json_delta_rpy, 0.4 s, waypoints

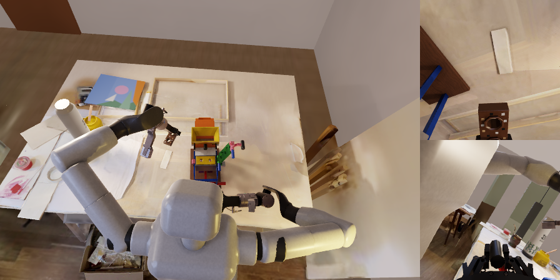R 189 -29 159, -20 95 24, 86 6 50, 19. L 525 160 163, 37 -22 -90, 36 93 -8, 39. Camera -195 -36 1152, 57 1 -82, 6 -100 3

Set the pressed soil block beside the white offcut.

{"right": {"grip": 0.09}, "left": {"position": {"x": -31.7, "y": 36.1, "z": -113.8}, "rotation": {"roll": 7.8, "pitch": 7.9, "yaw": 12.2}, "grip": 0.38}}
